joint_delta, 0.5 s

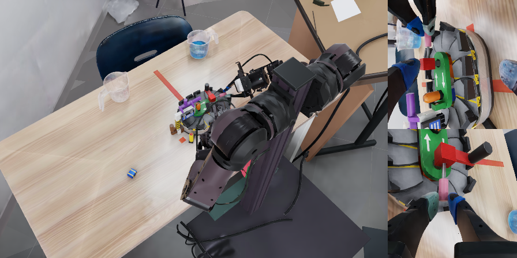R joints 18 44 -47 75 -9 20 25, 311 -98 87, 47 68 -56, 85 -17 50, 10. L joints -9 -27 54 90 52 -12 0, 241 -30 84, 53 -67 -52, -59 14 -79, 93. Camera -261 462 1105, 43 -31 -85, -59 -81 0

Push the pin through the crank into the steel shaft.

R502492498502500501490490 L500500500500500500500501
